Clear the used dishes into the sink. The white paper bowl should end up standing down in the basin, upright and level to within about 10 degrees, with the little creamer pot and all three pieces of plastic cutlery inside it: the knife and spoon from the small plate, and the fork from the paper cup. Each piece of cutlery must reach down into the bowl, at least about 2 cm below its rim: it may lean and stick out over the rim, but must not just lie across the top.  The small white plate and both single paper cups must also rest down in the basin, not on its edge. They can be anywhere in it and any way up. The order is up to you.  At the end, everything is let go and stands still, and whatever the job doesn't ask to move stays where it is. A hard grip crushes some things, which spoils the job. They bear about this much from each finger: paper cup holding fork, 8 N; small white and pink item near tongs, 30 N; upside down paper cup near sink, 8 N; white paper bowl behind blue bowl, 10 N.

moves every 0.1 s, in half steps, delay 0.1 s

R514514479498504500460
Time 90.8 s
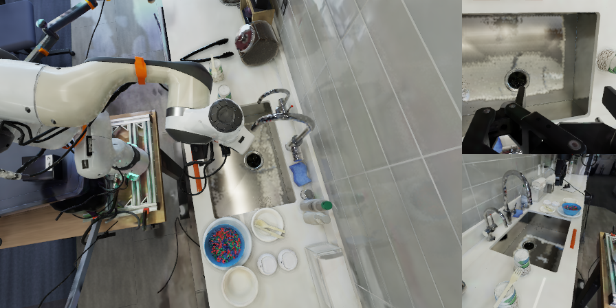C576 R490686313494598521483479596088e377596301

R529530458496508500460
R541540441496510500460
R549548428494512500460
R556548423492510501460
R556544425492510499465
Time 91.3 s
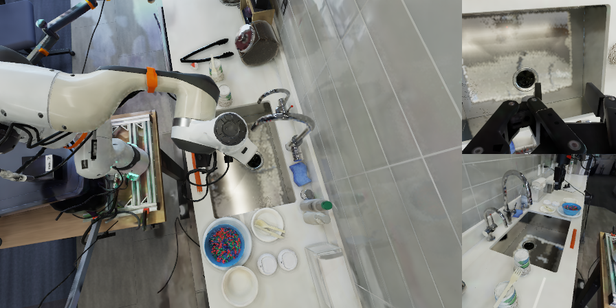C576 R494692306495598520490479597050e381596301

R558542425492508499476
R560542423492508499486
R558540425492508501500
R560542423492508501500
R562544421492510501500
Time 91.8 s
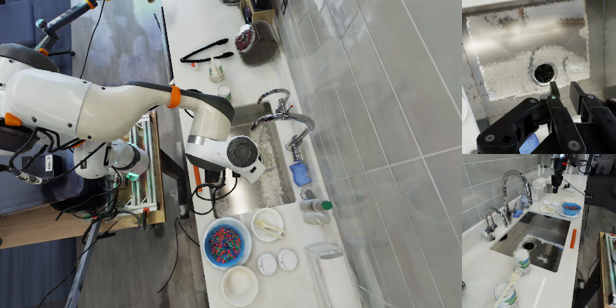C576 R503702293496598517498483599020e393597301

R560542425492508501500
R560542425492510501500
R562544425494510498500
R561542429494510498500
R563542429494510498500
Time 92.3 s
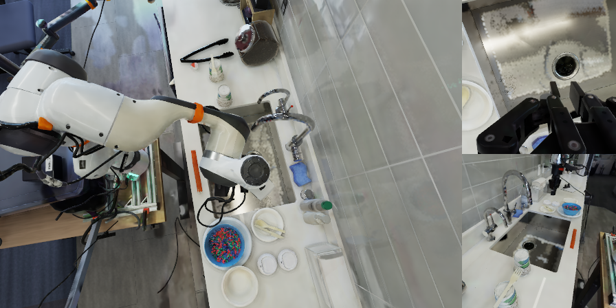C576 R511710279497599512505488599020e405600301

R565544429496510498500
R563542431496510498500
R565544429496510498500
R566544427496510498500
R565542431498510498500
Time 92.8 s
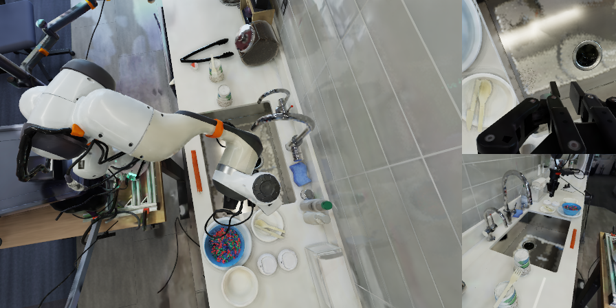C576 R519719267498600509513492599020e417605299

R567544429496510498500
R566546427496510498500
R565544429496510498500
R566546427496510498500
R568546424496512498500
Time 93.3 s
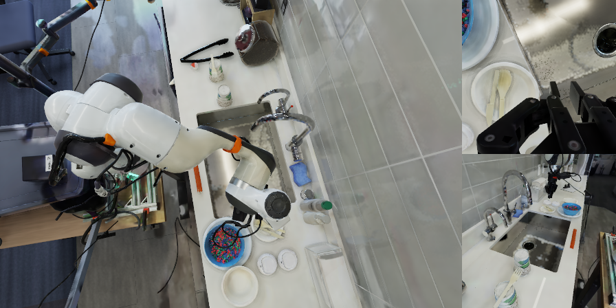C576 R528727255498600506520495598020e429613297

R566544427496510498500
R566546427496512498500
R566546427496512498500
R563542431496512498500
R552530448496510498500
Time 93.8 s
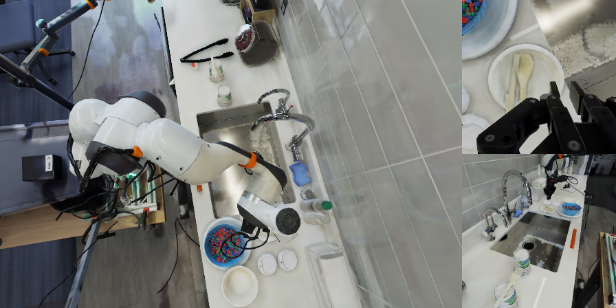C576 R536736242499600503526498597020e439622293

R547524456498510498500
R541518465498510498500
R540516467498508498500
R534514469500508500500
R530512472500508500500
